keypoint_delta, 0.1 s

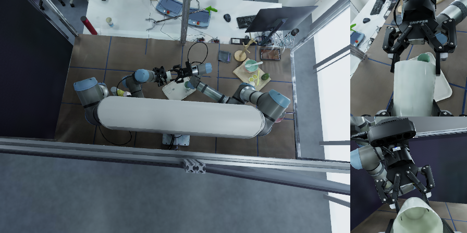R -36 1163 537, -98 9 -17, -17 0 98, 76. L -91 1171 526, 35 87 35, 29 25 -92, 61. Camera 1581, 1 98 18, 100 -1 0

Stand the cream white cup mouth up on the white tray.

R500500500493500540507500461 L500500500490491532510509468
